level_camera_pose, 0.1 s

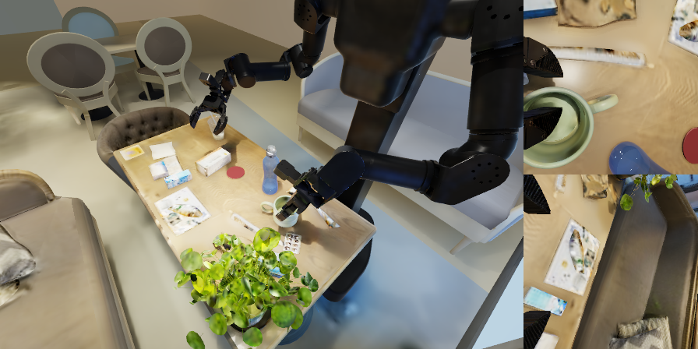R -243 511 783, -36 58 -73, -90 -1 43, 105. L 78 666 497, -37 89 26, 57 0 82, 37. Camera 752, 0 69 72, 100 0 0
R439628446464558427410499543105 L519666374463589526557500582037

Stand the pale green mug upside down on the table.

L519669375463589525557500582036
